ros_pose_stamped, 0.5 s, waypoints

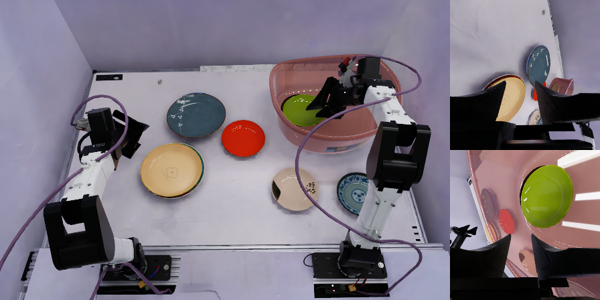R 468 -253 130, 48 55 -68, -8 -74 -66, 46. L 380 312 134, 76 -3 -65, 55 -51 67, 67. Camera -171 20 961, 51 2 -86, 0 -100 -3
right_pose: {position: {x: 0.4684, y: -0.2533, z: 0.1296}, orientation: {x: -0.908, y: 0.126, z: -0.217, w: 0.335}}
right_gripper: {position: 0.0465}
left_pose: {position: {x: 0.3797, y: 0.3119, z: 0.1337}, orientation: {x: 0.791, y: 0.445, z: 0.356, w: 0.222}}
left_gripper: {position: 0.0670}

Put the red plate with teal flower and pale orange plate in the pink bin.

right_pose: {position: {x: 0.4162, y: -0.1710, z: 0.2024}, orientation: {x: -0.867, y: -0.295, z: -0.334, w: 0.222}}
right_gripper: {position: 0.0564}
left_pose: {position: {x: 0.3257, y: 0.4429, z: 0.1710}, orientation: {x: 0.816, y: 0.363, z: 0.450, w: 0.016}}
left_gripper: {position: 0.0828}
